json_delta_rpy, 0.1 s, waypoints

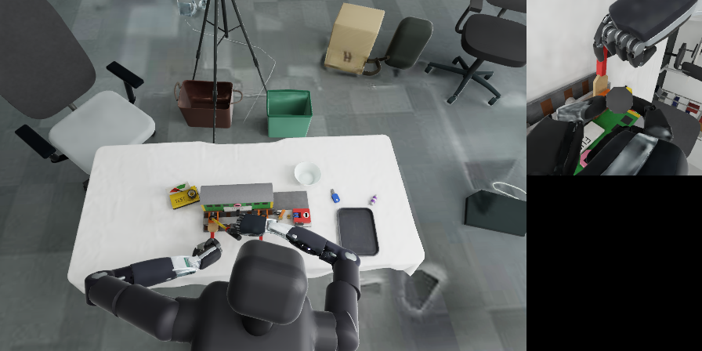R 299 111 132, 7 81 -59, -13 59 80, 19, tips 17 20 127, 21 70 146, 6 39 86, -11 34 83, -29 33 81. L 280 192 48, 84 4 -53, 5 -100 -1, 13, tips -35 16 128, -32 63 143, -11 34 85, 6 36 82, 22 39 80. Camera -10 -12 1197, 46 2 -89, 7 -100 2

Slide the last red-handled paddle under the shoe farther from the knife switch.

{"right": {"position": {"x": 0.7, "y": 0.5, "z": 0.0}, "rotation": {"roll": -0.1, "pitch": 0.0, "yaw": -0.1}, "grip": 0.00, "thumb": {"thumb_x": 0.0, "thumb_y": -0.7, "thumb_z": 0.0}, "index": {"index_x": 0.0, "index_y": 0.2, "index_z": 0.0}}, "left": {"position": {"x": 10.0, "y": 0.7, "z": 0.0}, "rotation": {"roll": 0.0, "pitch": -0.2, "yaw": 0.0}, "grip": 0.00, "thumb": {"thumb_x": 0.0, "thumb_y": -0.3, "thumb_z": 0.0}, "index": {"index_x": 0.0, "index_y": 0.1, "index_z": 0.0}, "ring": {"ring_x": 0.0, "ring_y": 0.0, "ring_z": -0.1}}}
